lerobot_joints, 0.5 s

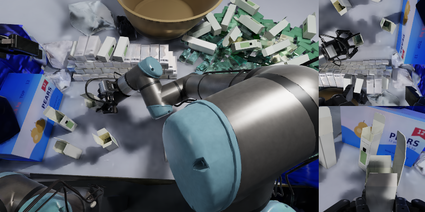R joints 117 -59 112 -161 -43 101, 386 268 80, -15 75 -64, 93 33 17, 40. L joints 71 -126 113 -102 -82 -16, 374 352 402, 44 -1 -90, 2 100 0, 88. Camera 70 -6 756, 43 3 -90, 3 -100 -2
{"right_j1.pos": 117.2, "right_j2.pos": -59.5, "right_j3.pos": 112.4, "right_j4.pos": -160.8, "right_j5.pos": -42.5, "right_j6.pos": 101.2, "right_grip.pos": 46, "left_j1.pos": 71.2, "left_j2.pos": -125.8, "left_j3.pos": 113.0, "left_j4.pos": -102.5, "left_j5.pos": -82.4, "left_j6.pos": -15.6, "left_grip.pos": 100}

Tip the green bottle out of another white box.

{"right_j1.pos": 119.9, "right_j2.pos": -66.4, "right_j3.pos": 114.5, "right_j4.pos": -156.5, "right_j5.pos": -59.4, "right_j6.pos": 84.6, "right_grip.pos": 46, "left_j1.pos": 71.2, "left_j2.pos": -125.8, "left_j3.pos": 113.0, "left_j4.pos": -102.5, "left_j5.pos": -82.4, "left_j6.pos": -15.6, "left_grip.pos": 100}
